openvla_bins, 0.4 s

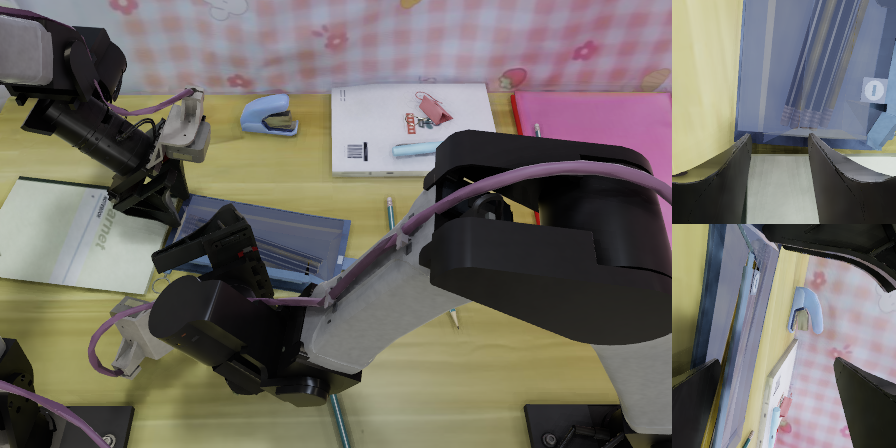R -120 23 644, -42 -49 76, -16 -79 -60, 86. L -204 -24 711, 64 49 59, -9 81 -58, 42. Camera 590, 0 -58 -82

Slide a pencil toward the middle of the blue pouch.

129 118 136 127 129 128 255 128 128 128 129 129 129 123
